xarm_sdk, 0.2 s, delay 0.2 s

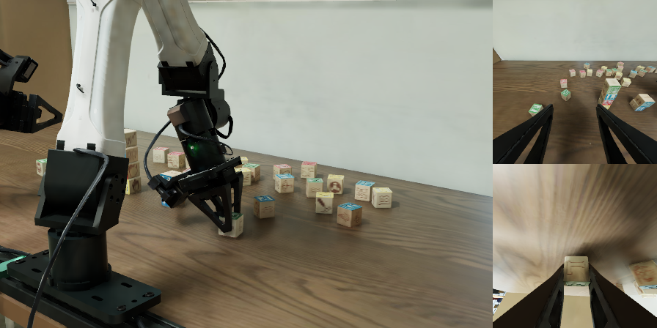R 299 -225 22, 8 -39 -92, 97 26 -2, 30. L 248 169 153, 97 1 -25, 1 -100 0, 60. Camera -368 -766 341, 77 59 -25, 61 -79 1
right.set_servo_cartesian([299.5, -224.6, 21.7, -178.5, 23.6, 105.4])
right.set_gripper_position(251)
left.set_servo_cartesian([248.3, 168.9, 152.7, 179.6, -75.4, 0.8])
left.set_gripper_position(503)

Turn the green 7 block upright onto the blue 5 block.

right.set_servo_cartesian([298.3, -222.9, 22.3, -179.8, 22.8, 101.7])
right.set_gripper_position(659)
left.set_servo_cartesian([248.3, 169.1, 152.7, 179.7, -75.4, 0.8])
left.set_gripper_position(505)
